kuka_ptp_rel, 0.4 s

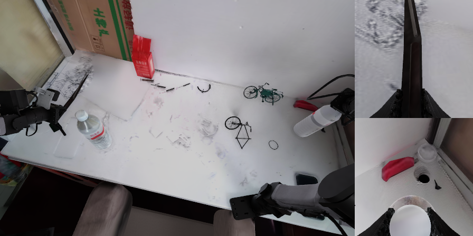R joints -50 82 71 -33 3 3, 258 -718 218, 42 -58 -70, -82 -58 -1, 32. L joints -2 117 62 9 16 17, 488 330 14, 65 -32 -70, -44 -90 0, 20. Camera 23 -58 678, 47 -14 -87, -15 -99 7

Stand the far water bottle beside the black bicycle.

R: PTP_REL {A1 -0.12, A2 -0.09, A3 2.08, A4 -1.99, A5 -0.32, A6 -0.08}
R: GRIP(0.0)
L: PTP_REL {A1 0.10, A2 -2.75, A3 1.37, A4 -3.95, A5 0.32, A6 -0.23}
L: GRIP(0.0)
